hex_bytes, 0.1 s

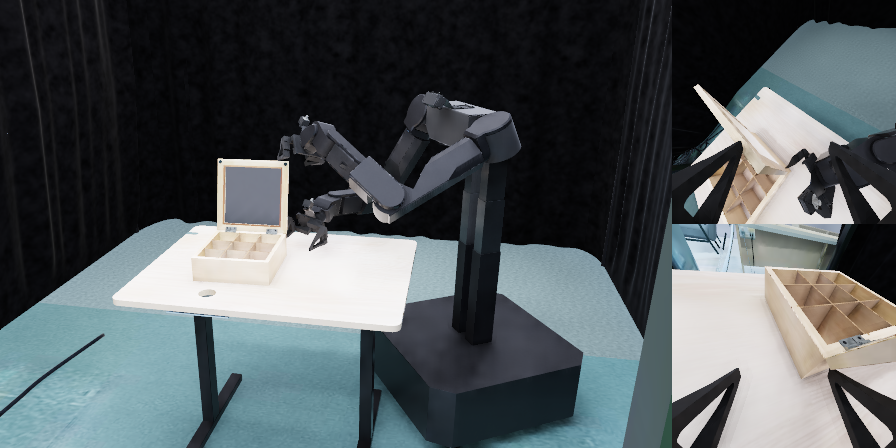R -123 728 1826, -49 45 -74, -86 -15 48, 100. L -137 480 1917, -56 63 53, 81 30 50, 100. Camera 776, 0 34 94, 100 0 0

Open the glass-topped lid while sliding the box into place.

7FA7FA7F280080080001B88481480D82283383A0F2
